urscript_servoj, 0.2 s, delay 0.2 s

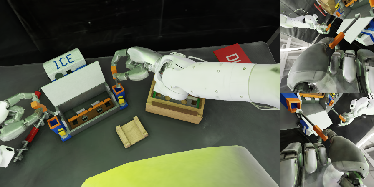R joints 99 -20 -39 76 -27 -26 11, 548 64 186, 1 81 -59, -100 1 0, 15, tips -44 -82 196, -42 -103 195, -25 -78 96, -5 -80 91, 14 -87 81. L joints 110 -79 -54 98 -40 -26 32, 459 287 201, 35 -84 -42, 93 35 8, 13, tips -43 83 193, -43 105 193, -26 76 99, -5 79 94, 13 84 83. Camera 167 43 784, 44 -7 -90, -16 -99 0
servoj([1.7258, -0.3553, -0.6765, 1.3257, -0.4785, -0.4524, 0.1838]) # right
rq_move(215) # right
set_thumb([-0.044, -0.082, 0.196]) # right
set_index([-0.042, -0.103, 0.195]) # right
set_middle([-0.025, -0.078, 0.096]) # right
set_ring([-0.005, -0.080, 0.091]) # right
set_little([0.014, -0.087, 0.081]) # right
servoj([1.9199, -1.3805, -0.9480, 1.7031, -0.6957, -0.4541, 0.5626]) # left
rq_move(219) # left
set_thumb([-0.043, 0.083, 0.193]) # left
set_index([-0.043, 0.105, 0.193]) # left
set_middle([-0.026, 0.076, 0.099]) # left
set_ring([-0.005, 0.079, 0.094]) # left
set_little([0.013, 0.084, 0.083]) # left

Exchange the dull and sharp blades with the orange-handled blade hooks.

servoj([1.7236, -0.3532, -0.6588, 1.3192, -0.4972, -0.4275, 0.1868]) # right
rq_move(255) # right
rq_move(255) # left
